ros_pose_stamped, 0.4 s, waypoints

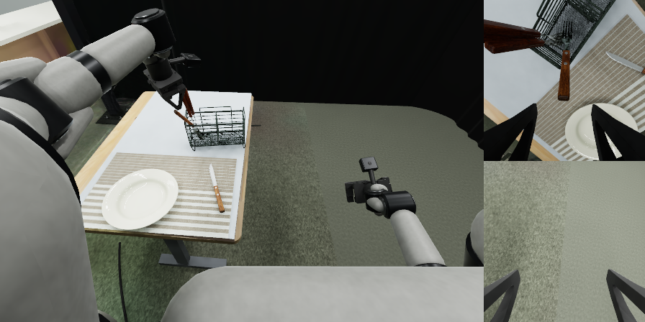R 536 -357 -51, 73 -13 -67, 1 -98 20, 89. L 633 265 234, 18 -6 -98, -77 -62 -11, 55. Base. Camera 63 61 568, 70 1 -72, 0 -100 0
right_pose: {position: {x: 0.5365, y: -0.3568, z: -0.0513}, orientation: {x: 0.913, y: 0.047, z: 0.396, w: 0.091}}
right_gripper: {position: 0.0889}
left_pose: {position: {x: 0.6329, y: 0.2647, z: 0.2337}, orientation: {x: -0.896, y: 0.434, z: -0.098, w: 0.012}}
left_gripper: {position: 0.0553}
base: {forward: 0.0000, left: 0.0000, turn_left: 0.000}

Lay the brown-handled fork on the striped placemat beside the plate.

right_pose: {position: {x: 0.5364, y: -0.3569, z: -0.0515}, orientation: {x: 0.913, y: 0.047, z: 0.395, w: 0.091}}
left_pose: {position: {x: 0.6326, y: 0.2588, z: 0.2246}, orientation: {x: -0.895, y: 0.438, z: -0.087, w: 0.008}}
left_gripper: {position: 0.0547}
